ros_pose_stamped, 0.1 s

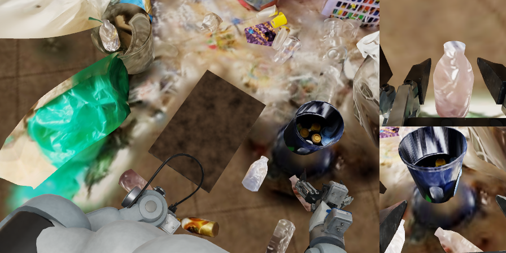R 422 -206 226, 79 13 -59, 18 -98 1, 101. L 135 199 74, 11 13 -98, -98 17 -9, 54. Camera 113 52 1189, 25 14 -96, 48 -88 0
right_pose: {position: {x: 0.4223, y: -0.2058, z: 0.2264}, orientation: {x: -0.888, y: -0.082, z: -0.450, w: 0.034}}
right_gripper: {position: 0.1014}
left_pose: {position: {x: 0.1348, y: 0.1992, z: 0.0739}, orientation: {x: -0.642, y: 0.761, z: 0.015, w: 0.086}}
left_gripper: {position: 0.0538}

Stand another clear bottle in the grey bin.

left_pose: {position: {x: 0.1350, y: 0.2004, z: 0.0582}, orientation: {x: -0.640, y: 0.763, z: 0.018, w: 0.087}}
left_gripper: {position: 0.0477}
